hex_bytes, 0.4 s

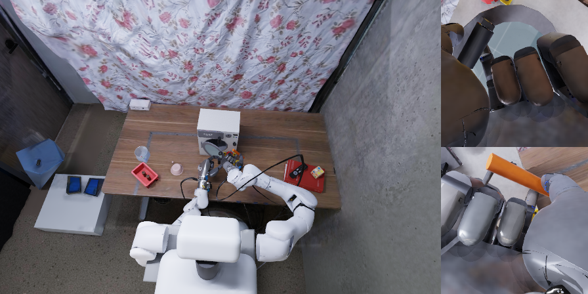R 132 1180 657, 43 3 90, 76 -55 -35, 10, tips -57 -152 228, -59 -172 227, -25 -141 141, -5 -144 132, 11 -151 128. L 31 1250 655, 79 34 50, -53 0 85, 13, tips -66 152 213, -68 177 217, -35 149 126, -21 153 116, -2 162 108. Camera 1383, 2 86 52, 100 -2 0

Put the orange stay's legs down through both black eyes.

92A7AE7FC945C763C5F5F800800800800800800800800800800800800800800800800800800800800800DEE800800800800800800800800800800800800800800800
